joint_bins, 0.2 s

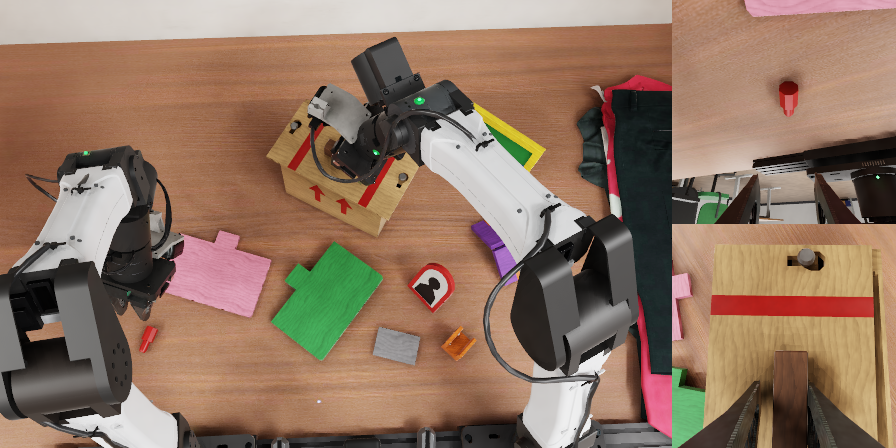R joints 26 116 98 -48 -17 -29, 416 8 151, 24 44 -87, 85 -52 -2, 26. L joints 6 104 70 -83 -14 22, 207 313 96, -47 18 -87, -34 -94 -2, 31. Camera 24 31 896, 36 -1 -93, -4 -100 0

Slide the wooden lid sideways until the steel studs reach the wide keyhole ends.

128 130 131 126 128 128 71 128 128 128 128 128 128 89
